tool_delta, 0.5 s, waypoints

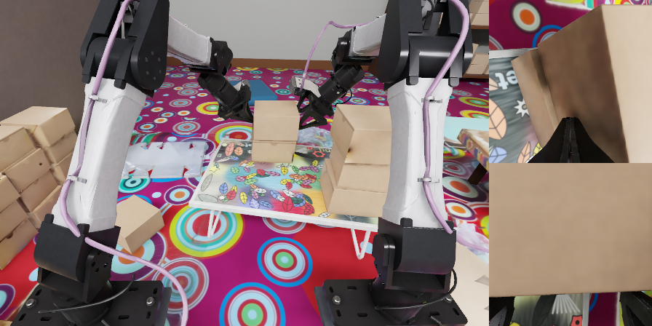R 171 298 665, -58 79 21, 6 -22 97, 72. L 25 307 671, 63 74 23, 77 -58 -26, 0. Camera 623, 1 57 82, 100 -2 0

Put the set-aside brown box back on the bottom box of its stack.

R491491483505505503501 L499492476501498502500
